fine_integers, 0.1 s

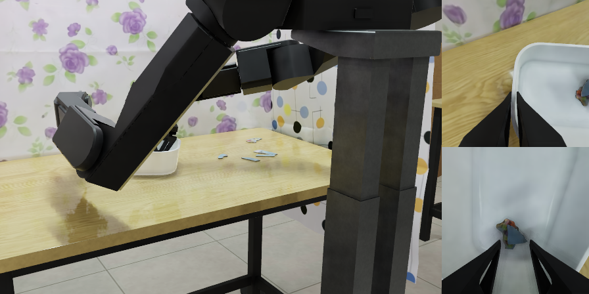R 494 130 37, 6 17 -98, 94 -35 0, 50. L 561 308 62, 56 -27 -78, -43 -90 0, 8. Camera -642 637 381, 82 -51 -25, -52 -85 0
49427,13043,3708,-24846,-17229,-2280,5047,56097,30756,6201,27651,-6284,9646,821

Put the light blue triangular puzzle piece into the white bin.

49061,13041,3186,-24828,-17279,-2110,5144,56104,30745,6202,27643,-6270,9656,269
